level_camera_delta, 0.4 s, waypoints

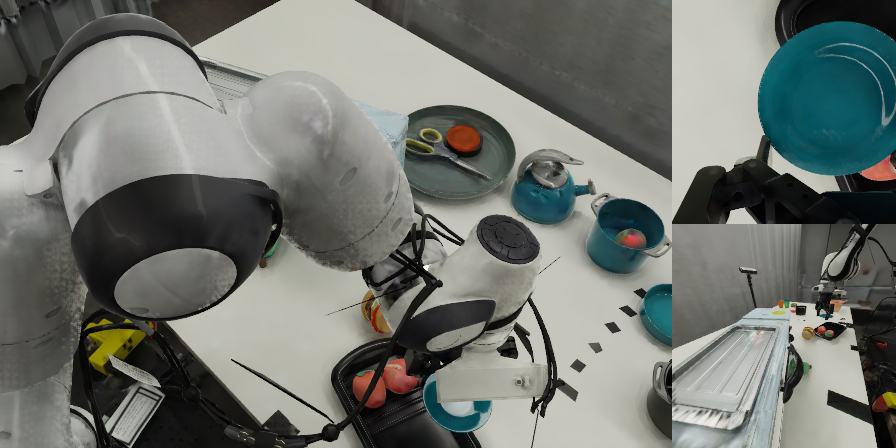R 168 895 427, -4 100 1, -100 -4 -6, 86. Camera 982, 0 78 63, 100 0 0

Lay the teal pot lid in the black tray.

R437488467500469496486
